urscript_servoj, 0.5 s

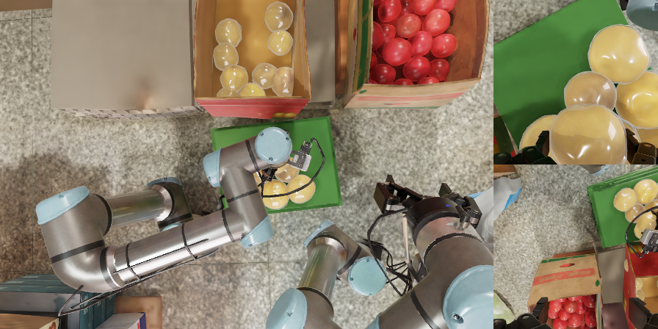R joints 59 -114 48 -49 -77 -28, 261 -226 514, 46 -1 -89, 0 100 -1, 87. L joints 29 -106 105 -89 -90 -139, 301 31 113, -1 0 -100, -98 20 1, 78. Camera 212 4 1205, 5 10 -99, 16 -98 -9
servoj([1.0268, -1.9872, 0.8440, -0.8487, -1.3429, -0.4916]) # right
rq_move(0) # right
servoj([0.5137, -1.8446, 1.8253, -1.5522, -1.5742, -2.4281]) # left
rq_move(28) # left

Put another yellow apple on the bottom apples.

servoj([0.5134, -1.8378, 1.7379, -1.4685, -1.5727, -2.4286]) # left
rq_move(0) # left
